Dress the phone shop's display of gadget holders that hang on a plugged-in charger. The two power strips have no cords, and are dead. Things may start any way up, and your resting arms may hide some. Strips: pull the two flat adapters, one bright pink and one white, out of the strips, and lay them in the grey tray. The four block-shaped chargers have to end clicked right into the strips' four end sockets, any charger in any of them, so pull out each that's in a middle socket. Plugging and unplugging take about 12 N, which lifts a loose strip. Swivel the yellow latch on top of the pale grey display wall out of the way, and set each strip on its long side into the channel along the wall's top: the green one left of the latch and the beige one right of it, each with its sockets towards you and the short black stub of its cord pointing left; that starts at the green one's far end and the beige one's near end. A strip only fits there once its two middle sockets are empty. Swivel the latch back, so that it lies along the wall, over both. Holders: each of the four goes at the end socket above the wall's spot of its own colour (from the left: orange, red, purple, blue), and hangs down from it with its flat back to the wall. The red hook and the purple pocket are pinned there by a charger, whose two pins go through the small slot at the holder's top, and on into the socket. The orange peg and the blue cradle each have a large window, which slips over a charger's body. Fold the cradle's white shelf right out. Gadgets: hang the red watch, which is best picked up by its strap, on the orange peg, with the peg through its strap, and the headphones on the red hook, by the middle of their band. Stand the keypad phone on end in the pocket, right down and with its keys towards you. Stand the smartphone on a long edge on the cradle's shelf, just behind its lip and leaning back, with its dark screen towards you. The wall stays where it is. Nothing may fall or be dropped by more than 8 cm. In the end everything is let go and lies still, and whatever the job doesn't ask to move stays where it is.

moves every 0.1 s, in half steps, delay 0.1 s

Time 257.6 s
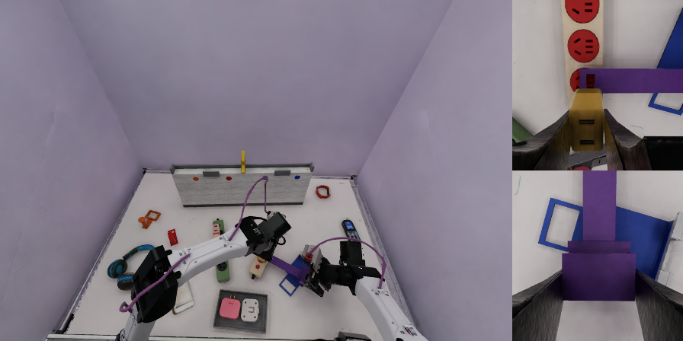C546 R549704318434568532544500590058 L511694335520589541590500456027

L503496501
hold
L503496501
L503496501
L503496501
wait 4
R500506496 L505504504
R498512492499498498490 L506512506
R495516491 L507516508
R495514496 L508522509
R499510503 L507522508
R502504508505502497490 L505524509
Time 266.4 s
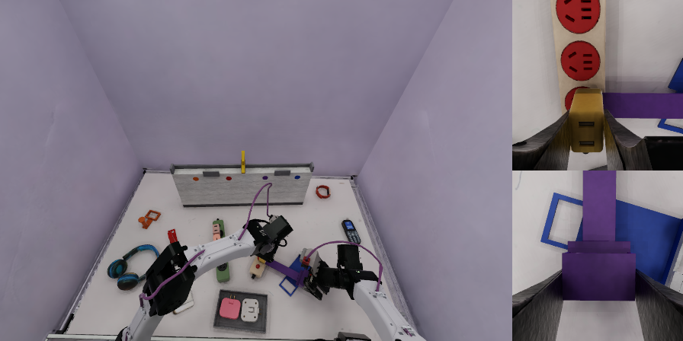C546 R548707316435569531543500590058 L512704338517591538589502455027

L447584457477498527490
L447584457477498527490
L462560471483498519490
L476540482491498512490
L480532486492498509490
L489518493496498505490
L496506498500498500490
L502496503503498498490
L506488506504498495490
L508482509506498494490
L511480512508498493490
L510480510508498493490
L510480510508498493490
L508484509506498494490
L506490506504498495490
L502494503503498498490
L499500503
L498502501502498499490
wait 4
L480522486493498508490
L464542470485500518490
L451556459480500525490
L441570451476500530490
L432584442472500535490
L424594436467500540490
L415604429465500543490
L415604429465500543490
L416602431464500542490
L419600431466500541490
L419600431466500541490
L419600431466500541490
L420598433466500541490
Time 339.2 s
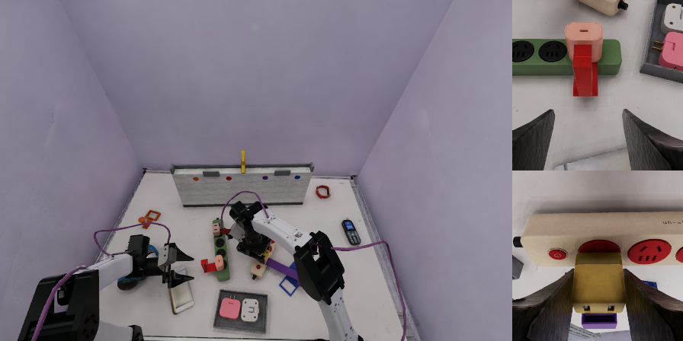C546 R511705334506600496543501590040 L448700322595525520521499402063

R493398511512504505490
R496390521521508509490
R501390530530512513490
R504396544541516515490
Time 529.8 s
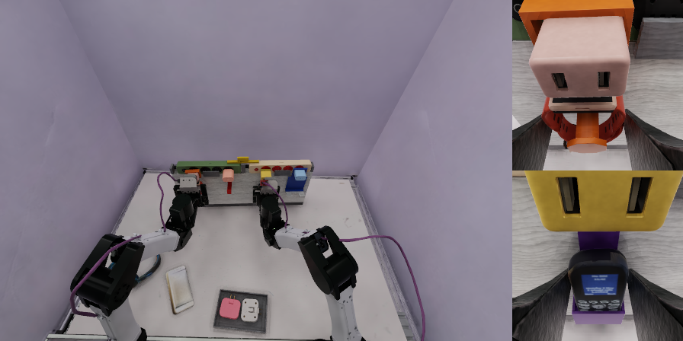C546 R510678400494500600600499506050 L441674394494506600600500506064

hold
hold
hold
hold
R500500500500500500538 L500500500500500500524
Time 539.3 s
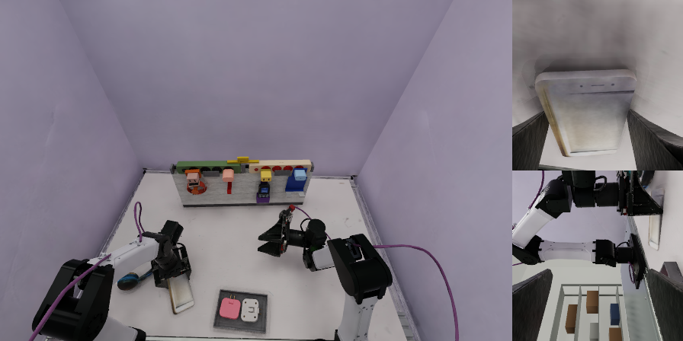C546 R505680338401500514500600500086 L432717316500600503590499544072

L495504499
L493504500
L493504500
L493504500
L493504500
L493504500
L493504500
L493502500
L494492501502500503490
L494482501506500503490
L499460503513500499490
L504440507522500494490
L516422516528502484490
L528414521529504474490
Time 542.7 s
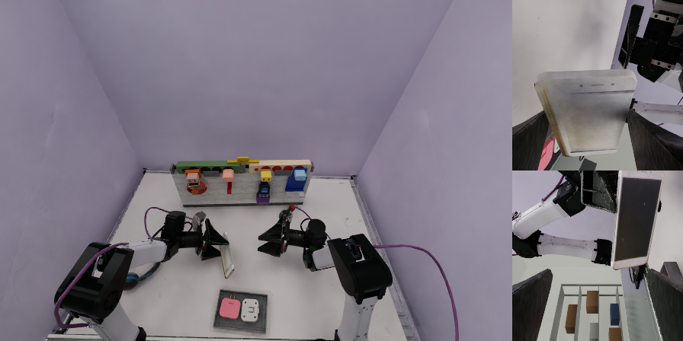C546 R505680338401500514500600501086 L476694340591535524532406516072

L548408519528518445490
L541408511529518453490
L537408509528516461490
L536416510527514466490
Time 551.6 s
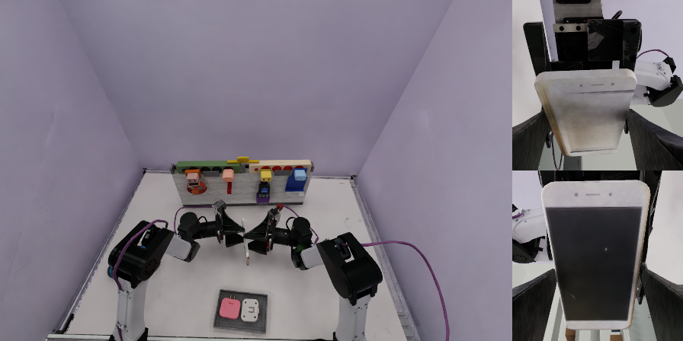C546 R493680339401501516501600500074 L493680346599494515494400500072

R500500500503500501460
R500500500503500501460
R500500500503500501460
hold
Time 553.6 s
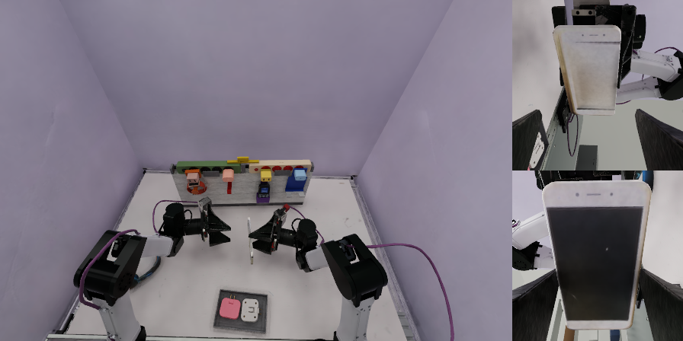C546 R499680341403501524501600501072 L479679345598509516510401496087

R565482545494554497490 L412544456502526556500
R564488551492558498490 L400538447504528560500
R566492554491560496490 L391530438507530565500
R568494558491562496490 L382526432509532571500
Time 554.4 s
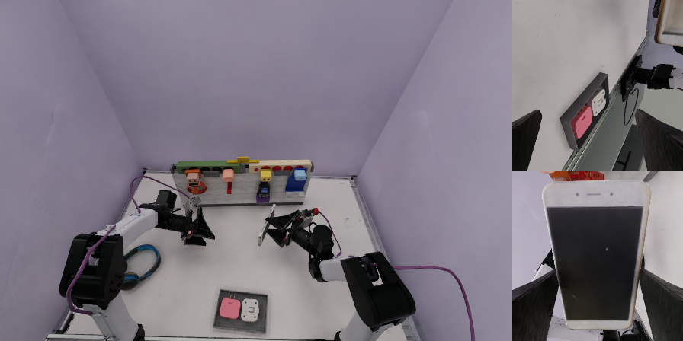C546 R514675355427504568503600497072 L459689343585552507552416486087

R579492556493566500490 L399522429502532563500
R579494553493566500490 L405518439503530558500
R580494551491566501490 L406514453505526557500
R580490551491566501490 L405510460507524556500
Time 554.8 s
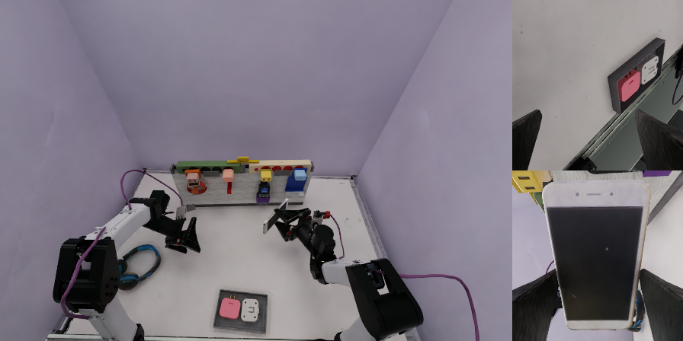C546 R523675364450507586504600494072 L445693335566575499572435476087

R576486548494564501490 L405508463507524556500
R572482549497562502490 L404510465507524556500
R571474551499564503490 L403512464504522555500
R571464556500564504490 L403516459504522555500
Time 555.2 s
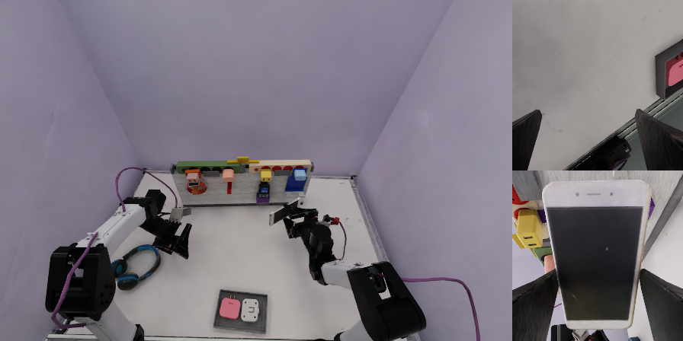C546 R533677370477514596505599487072 L433695332545589500583458464087

R572458557502564503490 L401518453502520556500
R571464558502562503490 L402520455501520557500
R570476557499558503490 L403518464504520555500
R552488542498542504490 L426514476501516541500
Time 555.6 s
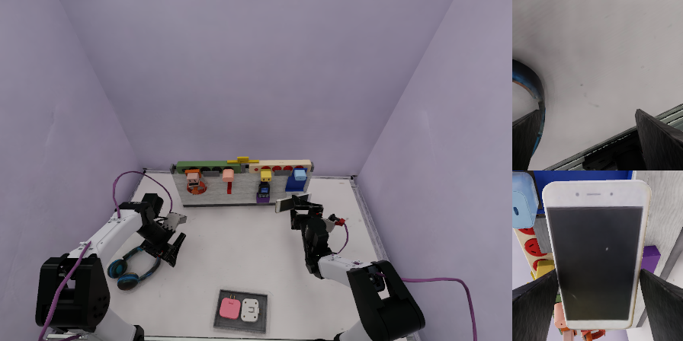C546 R541673378504513599503599487072 L422697327521598500588481457087

R539498540498532504490 L433514476500516537500
R528498537498524504490 L441512481501514534500
R522492543500520504490 L441514478500514532500
R516488532500514504490 L455508482498510524500
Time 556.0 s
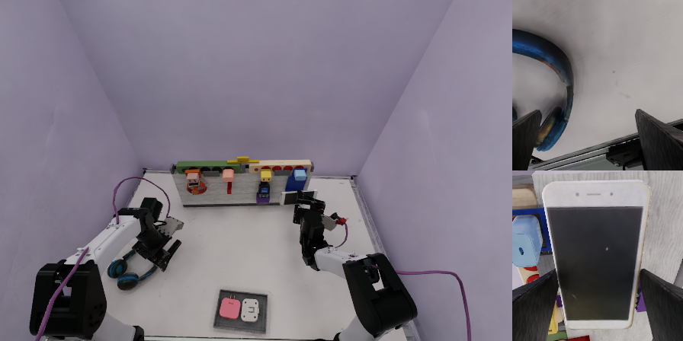C546 R546674384519514597502599485072 L414700325505600502587497451087

R513486527503510505490 L462508487498510520500
R512488525503508505490 L469508486498508517500
R510490529503506505490 L471510482497508515500
R510490529503506505490 L473508481496508514500
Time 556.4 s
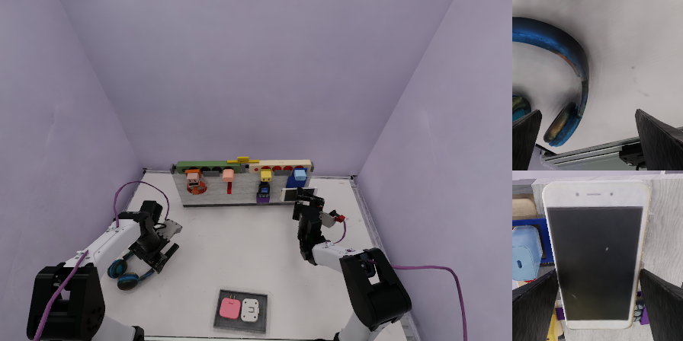C546 R547674387523515596501599485072 L410701325497600504586505449087

R511486526503506505490 L476506486496506514500
R511486526503504505490 L479510487495506512500
R512486525503504505490 L480514486494504510500
R512488521503504505490 L484512484495504507500
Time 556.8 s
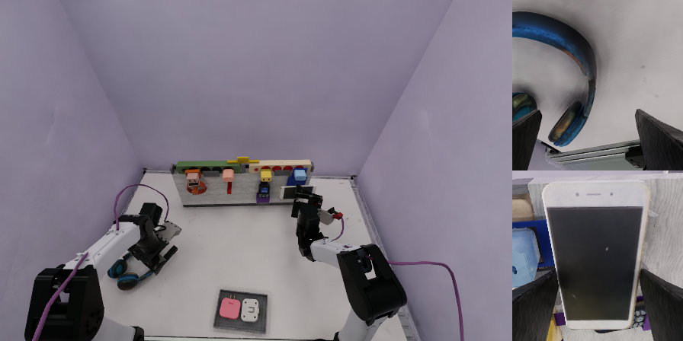C546 R546674390523514596501599485072 L408702325492600506585510448087

R512488516500504504490 L487506485494504506500
R511488512500504504490 L488502486493504504500
R510486510503504505490 L488500486493504504500
R510486510503504505490 L489500485493504504500
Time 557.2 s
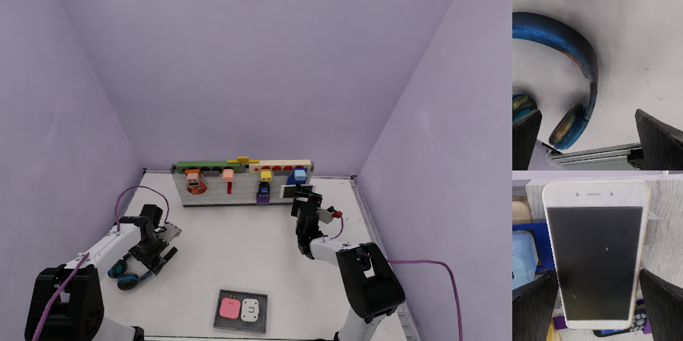C546 R546674391523515596501599484072 L407704324491599506584511447087

R512486509503504505490 L489500485493504504500
R511486507503504505490 L492500486493502504500
R508492507 L492500486495502503500
R504496502 L496500489
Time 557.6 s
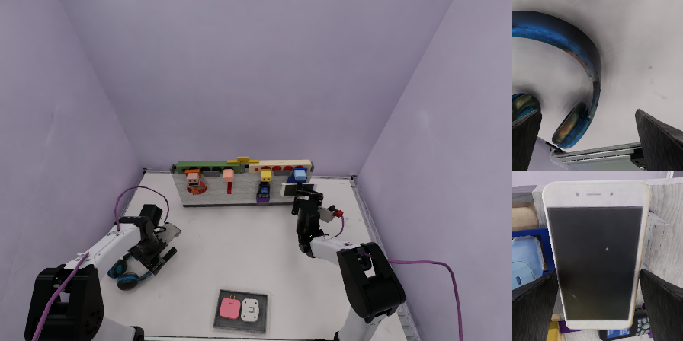C546 R547672392524514596499599485072 L406703324490599506583512446087

L498500489
L500500493
L501498497
hold
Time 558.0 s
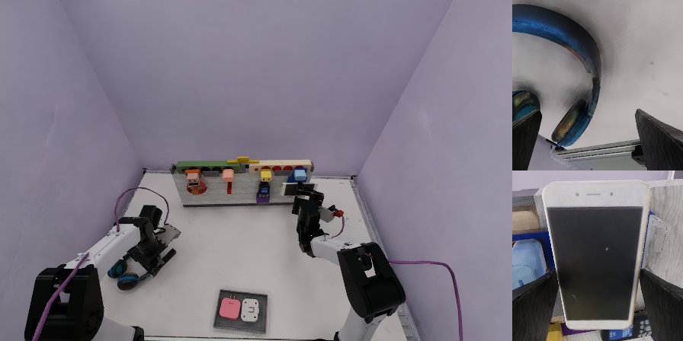C546 R547672392524514596498599485072 L406704323489599504583511445087

hold
hold
hold
L502506496499500498461
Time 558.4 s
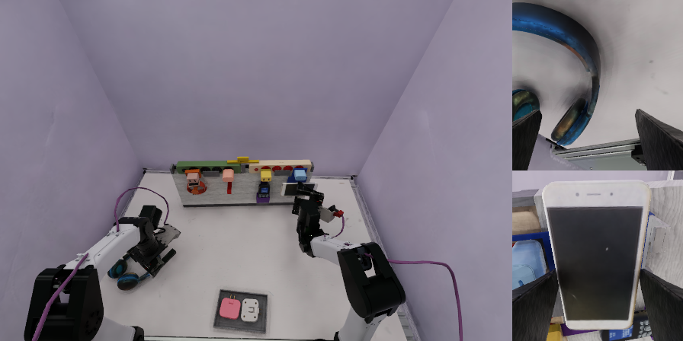C546 R547672392524514596498599485072 L406703323489599504583511445087

L503514494499500498461
L503512494499500498471
L502510499
L501516506497500499500
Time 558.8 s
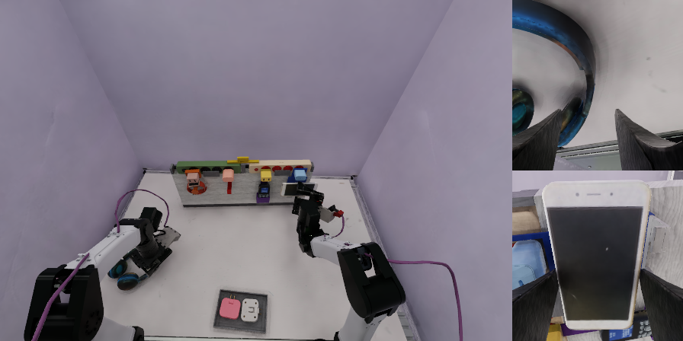C546 R547672392525514596498599485072 L406705321489599502583510445048

L502526508495500499500
L501538506490500499500
L501544506487500498500
L501544506490500499500
L502538508492500498500
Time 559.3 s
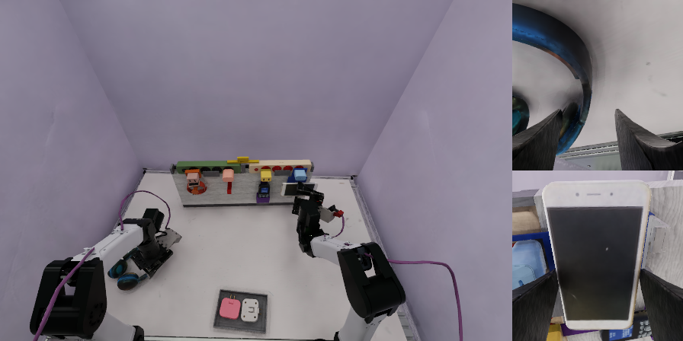C546 R547672392525514596498599485072 L406708320489599497583507445048

L502526511
L501528506
L501528506495500499500
L502530508
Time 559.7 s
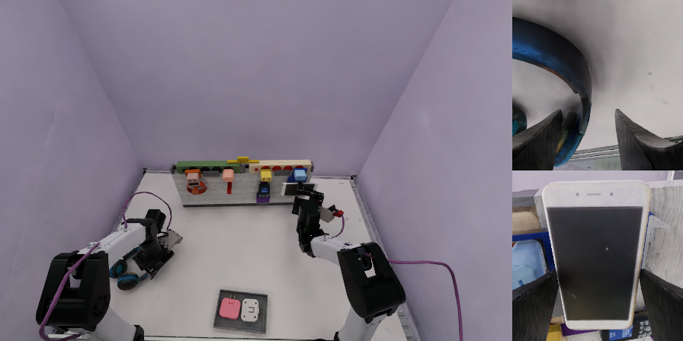C546 R547672392525514596498599485072 L406711321489599495583506445048

L502532503493500500500
L502526503
L501520506
L503516505
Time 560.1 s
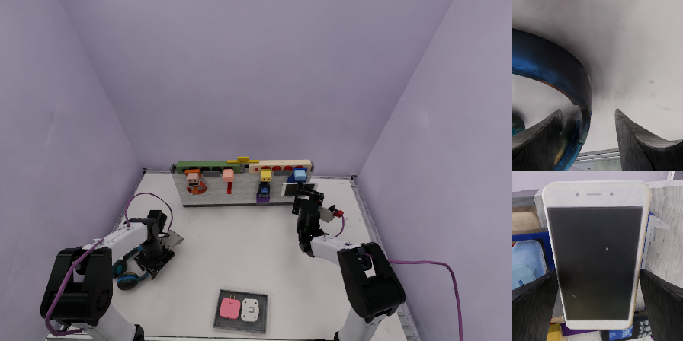C546 R547672392525514596498599485072 L406713321490599493583505444048

L502516503
L502516503
L502516503
L502514503
L502508503
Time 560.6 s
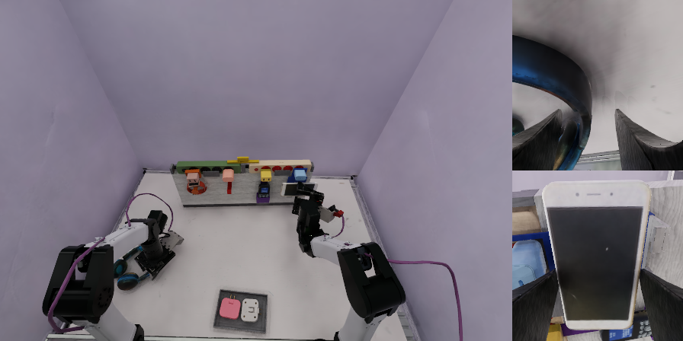C546 R547672392525514596498599485072 L406714321490599492583504444048

hold
hold
hold
hold
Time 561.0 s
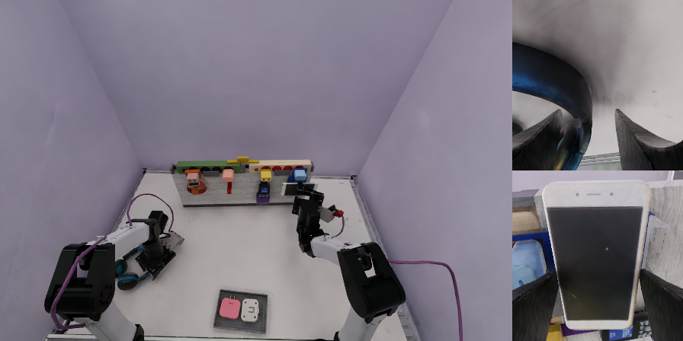C546 R547672392525514596498599485072 L406715322490599492583504444048

hold
R499500503
hold
R500502504502500499490
R500504504
R501506506
R500506507
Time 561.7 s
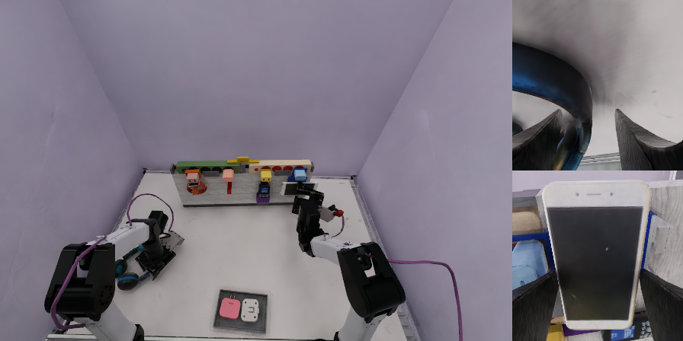C546 R547672393524514596498599486072 L406715322490599492583504444048

R500504507503498498490
R500502507
R500502507
R500502507
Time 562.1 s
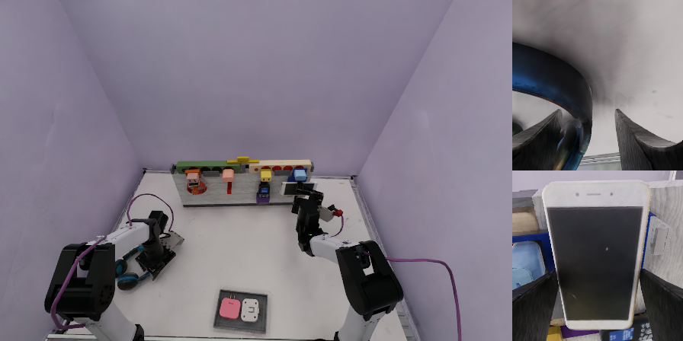C546 R547672393525514596498599486072 L406715322490599492583504444048

R500500507
R501502509
R500502507
R500502507503498498490
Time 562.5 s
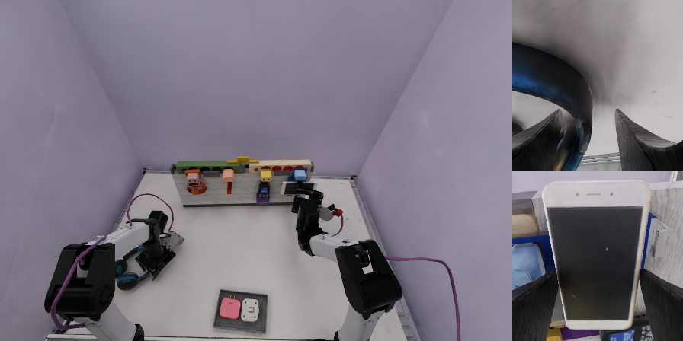C546 R547672394525513596498599487072 L406715322490599492583504444048

R498502508
R498502508
R498502508
R498500508
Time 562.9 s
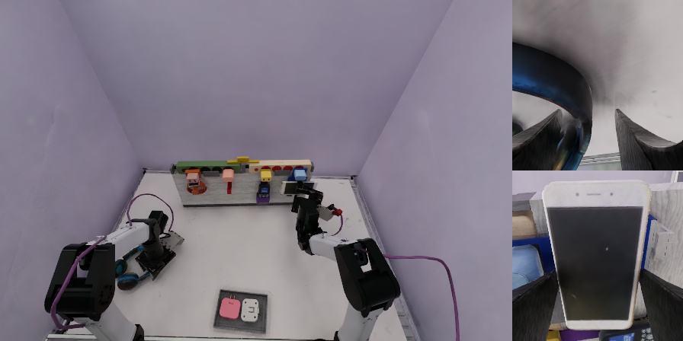C546 R547673395525513596498599487072 L406715322490599492583504444048

R500502507
R500502507503496498490
R500504507
R498504508502496496490
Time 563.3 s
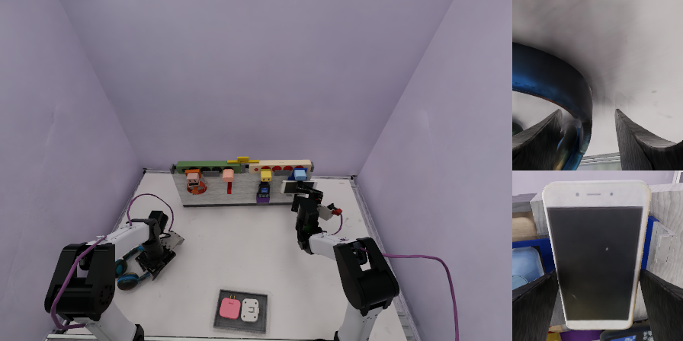C546 R548673396525512596498599488072 L406715322490599492583504444048

R495502507502496496490
R494506506502496496490
R494512506500496496490
R494516506500496496490
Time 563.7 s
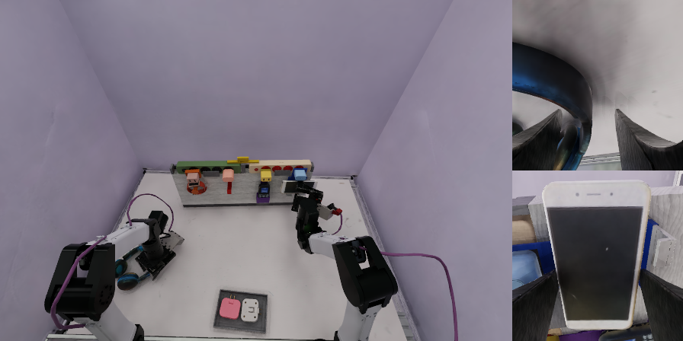C546 R548673396525512596498599489072 L406715322490599492583504444048

R495520503497496495490
R495520503497496495490
R495514503498496497490
R495512503
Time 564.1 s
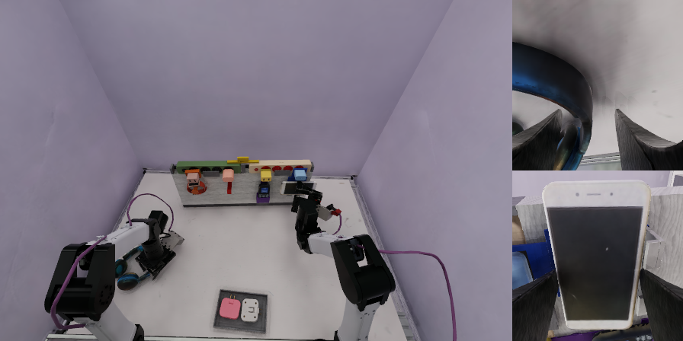C546 R548676397525513596498599487072 L406715322490599492583504444048

R495512503
R495508503
R496506500498496497490
R496504500496496498490
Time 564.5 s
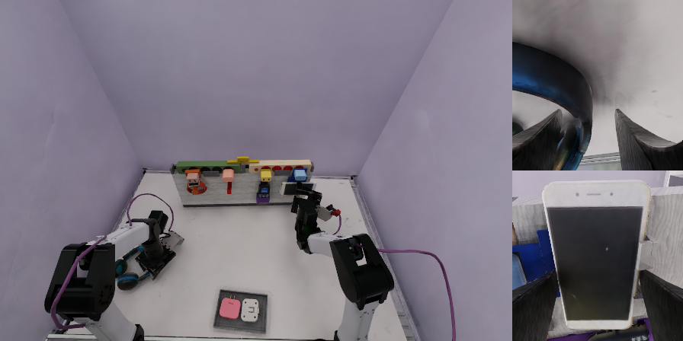C546 R548677397526514596499599486072 L406715322490599492583504444048

R496502500495496496490
R495502499494496497490
R496504498491496496490
R495504496489496497490
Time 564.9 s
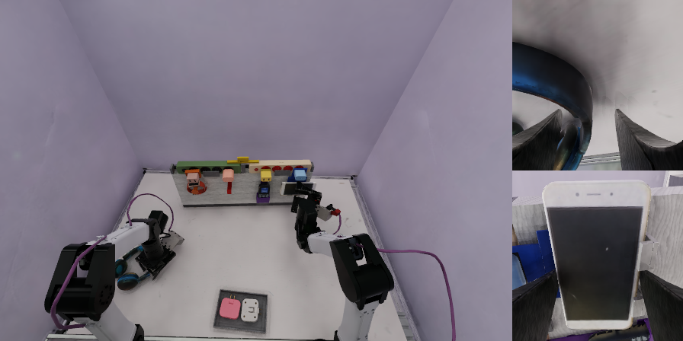C546 R548677397526514596499599486072 L406715322490599492583504444048

R495502496489496497490
R496502493489496497490
R497502490487496498490
R497502488487496498490
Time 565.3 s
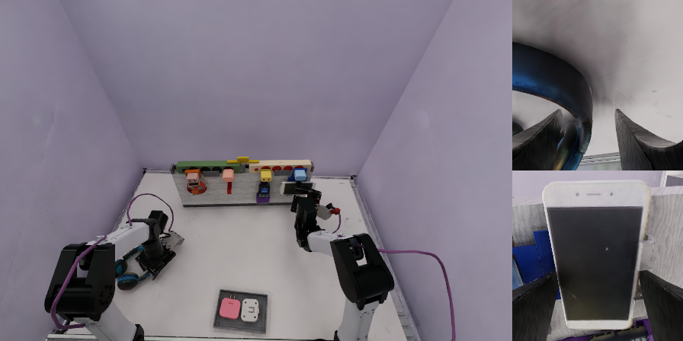C546 R547677398526516595499599484072 L406715322490599492583504444048

R497502488487496498490
R497504490490496499490
R497504495495496499490
R497504495496496500490
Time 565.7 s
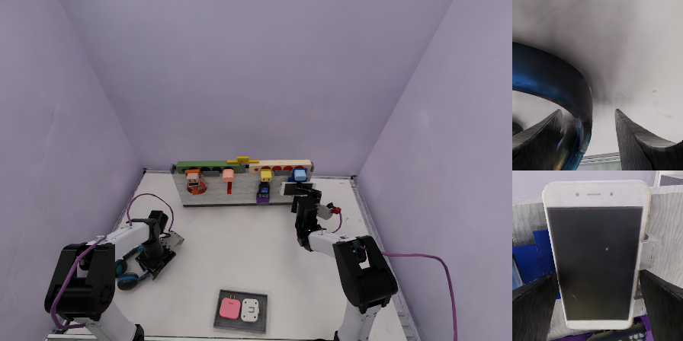C546 R547677397525520595500598480072 L406715322490599492583504444048

R497502495
R500502496
R501502497
hold
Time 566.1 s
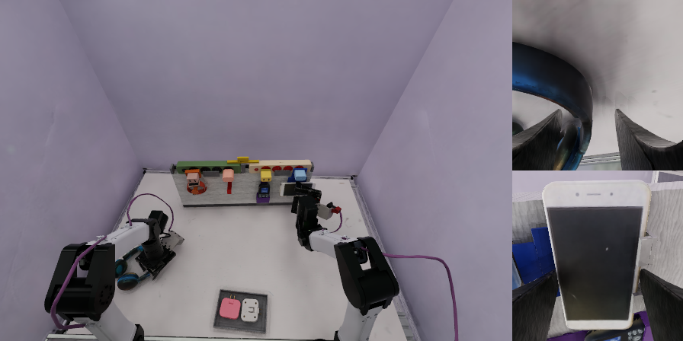C546 R547677397524521595500598478072 L406715322490599492583504444048

hold
hold
hold
hold
L500500500500500500460
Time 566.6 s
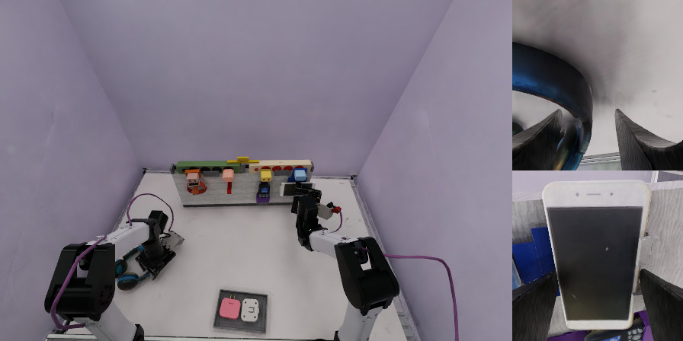C546 R547677397523521595500598478072 L406715322490599492583504444048

L500500500500500500460
L500500500500500500462
L500500500500500500491
L499500498500500500494
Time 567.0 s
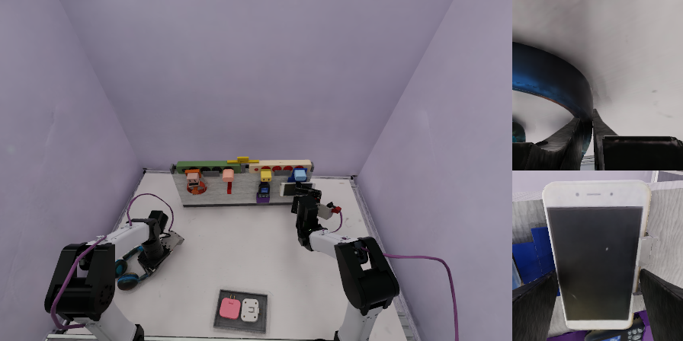C546 R547677397523521595500598478072 L406715322490599492583504444006

hold
hold
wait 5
R502502499502500499514 L500492500502500499497
R502504499502500499511 L500484500504500500497
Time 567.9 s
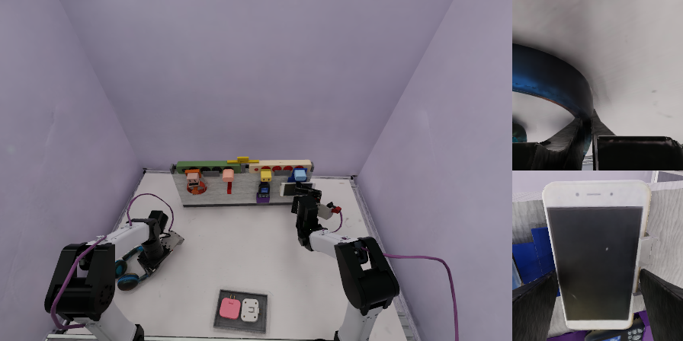C546 R547677397523521595500598478072 L406715322490599492583504444004

R502504499502500499511 L507472505511498498497
R501508497 L512460509517498497497
R499510494 L523450517526496497497
R499508494 L533446520529494495497
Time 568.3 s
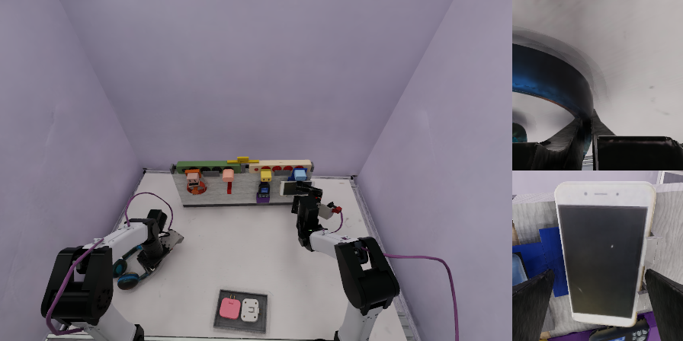C546 R547676397524519595499598480083 L406712323491600497583506445004

R499506494 L548450528534492492497
R497502495 L557454532535490489497
R496500493 L564462539540486486497
R496500493 L570466545542484485497
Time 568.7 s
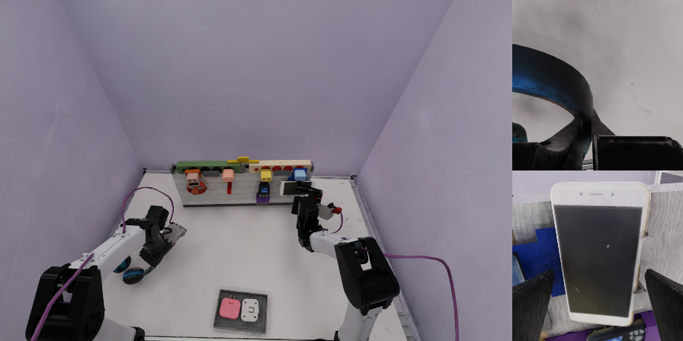C546 R548677396524520595500598480083 L413705326494599511585511448004

R497498490 L572470553547484485497
R498498492 L574470556548482484497
R498496492 L574468561550482483497
R498496492 L575464565552482482497
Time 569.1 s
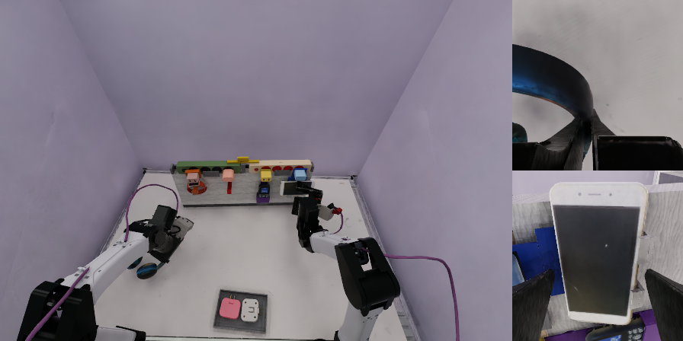C546 R548677396524520595500598480083 L424701331500596529588514454004

R496496481 L572460569553480483497
R494494473 L570458573555478484497
R488488456499500494500 L568456574555478484497
R480480445500498493500 L567452577558478485497
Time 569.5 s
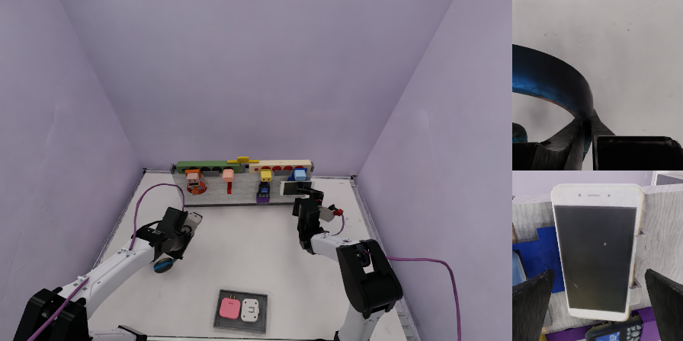C546 R548676394524520595500598479083 L436697337505589545591515461004

R471474434502496483500 L566448578560476484497
R469468430504494475500 L567442579562476483497
R473466437504492463500 L567440579562476480497
R480466445505490453500 L566436582564476479497
